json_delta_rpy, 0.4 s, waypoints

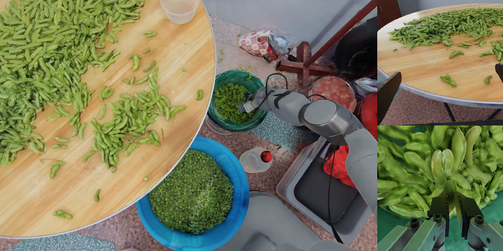R 440 -519 302, 29 -17 -94, 94 -15 32, 12. L 418 351 906, 93 -21 -29, -22 -98 0, 100. Camera 356 -15 1517, 16 -16 -97, -70 -71 1

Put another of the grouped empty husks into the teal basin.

{"right": {"position": {"x": 0.0, "y": -0.4, "z": 0.0}, "rotation": {"roll": 0.0, "pitch": 0.0, "yaw": -0.1}, "grip": 0.23}}
